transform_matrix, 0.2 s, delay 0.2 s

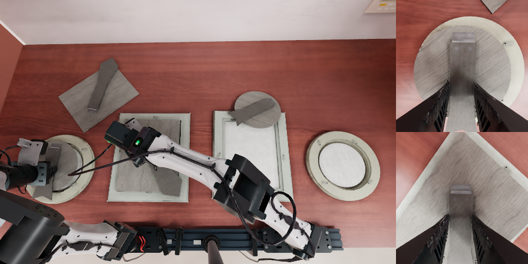R 277 218 51, 27 20 -94, 60 -80 0, 40. L 211 531 58, 34 3 -94, -6 -100 -6, 39. Camera 64 34 795, 34 1 -94, 0 -100 -2
right matrix: 0.755 0.599 0.267 0.277 0.564 -0.801 0.201 0.218 0.335 -0.001 -0.942 0.051; gripper: 0.040
left matrix: 0.938 -0.058 0.342 0.211 -0.074 -0.997 0.034 0.531 0.339 -0.057 -0.939 0.058; gripper: 0.039

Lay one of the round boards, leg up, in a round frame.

right matrix: 0.753 0.604 0.261 0.281 0.566 -0.797 0.211 0.219 0.335 -0.011 -0.942 0.046; gripper: 0.000
left matrix: 0.942 -0.056 0.330 0.216 -0.071 -0.997 0.032 0.527 0.328 -0.054 -0.943 0.051; gripper: 0.000
